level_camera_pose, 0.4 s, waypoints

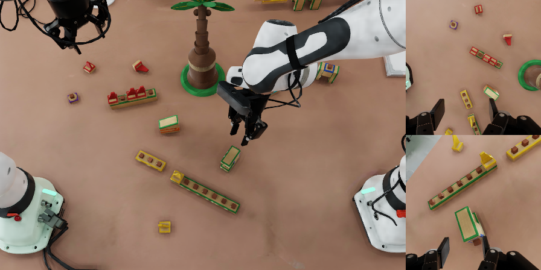R 90 937 398, -25 84 -49, -55 29 78, 50. L -276 645 517, 0 100 -1, 74 0 67, 65. Camera 1048, -2 92 40, 100 2 0
R523734349475584451445529578050 L431661379500600499574500567065

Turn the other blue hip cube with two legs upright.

R524744349460571442418500557050
